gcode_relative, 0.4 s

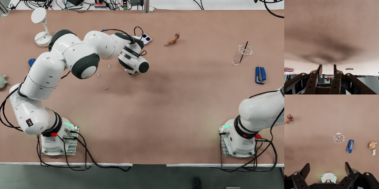R 504 -555 491, -11 -2 -99, 1 -100 2, 89. L 553 156 14, 71 39 -58, -47 88 1, 33. Camera -286 19 1137, 42 1 -91, 1 -100 -1

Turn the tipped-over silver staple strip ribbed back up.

T2 G91 G1 X-4.8 Y6.4 Z6.7 A0.2 B0.2 C0.5 S0.3
